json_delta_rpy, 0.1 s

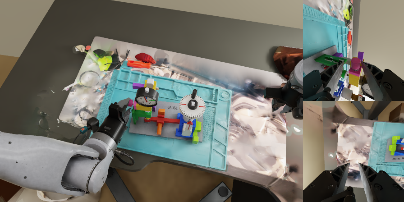R 442 -275 169, 2 -1 -100, 0 100 -1, 22. L 408 158 133, 91 -22 -34, 35 1 94, 43. Camera 83 40 790, 47 7 -88, 16 -99 0

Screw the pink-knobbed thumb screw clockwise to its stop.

{"right": {"grip": 0.27}, "left": {"position": {"x": 0.4, "y": 0.7, "z": -0.4}, "rotation": {"roll": 0.2, "pitch": 4.2, "yaw": 0.2}, "grip": 0.53}}
